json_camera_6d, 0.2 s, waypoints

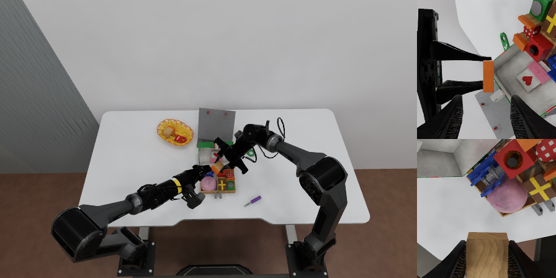R 46 96 966, -50 51 70, 68 73 -6, 30. L -14 118 916, 70 -25 66, -49 50 71, 42. Camera 1027, 0 -54 -84
{"right": {"position": [0.046, 0.096, 0.966], "rotation": [0.541, -0.443, 0.715, 0.676, 0.735, -0.056], "gripper": 0.030}, "left": {"position": [-0.014, 0.118, 0.916], "rotation": [0.511, 0.828, -0.231, -0.492, 0.502, 0.711], "gripper": 0.042}}

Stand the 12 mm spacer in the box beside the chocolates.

{"right": {"position": [0.046, 0.096, 0.966], "rotation": [0.540, -0.443, 0.716, 0.676, 0.735, -0.055], "gripper": 0.018}, "left": {"position": [-0.013, 0.118, 0.917], "rotation": [0.509, 0.829, -0.232, -0.493, 0.502, 0.711], "gripper": 0.043}}
